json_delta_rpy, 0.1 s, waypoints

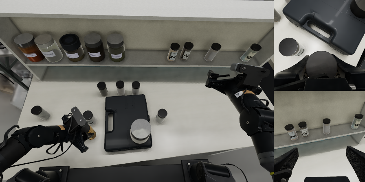R 301 -368 306, 89 -20 -40, -22 -97 -2, 99. L 175 159 110, 29 -41 -87, -79 -61 2, 43. Camera 14 -21 694, 51 -5 -86, -5 -100 3

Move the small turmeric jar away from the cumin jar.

{"right": {"position": {"x": 0.2, "y": -0.1, "z": 0.4}, "rotation": {"roll": 0.1, "pitch": 0.3, "yaw": 0.0}, "grip": 1.00}, "left": {"position": {"x": 11.8, "y": 32.3, "z": -1.7}, "rotation": {"roll": 1.0, "pitch": 2.1, "yaw": 9.0}, "grip": 0.00}}
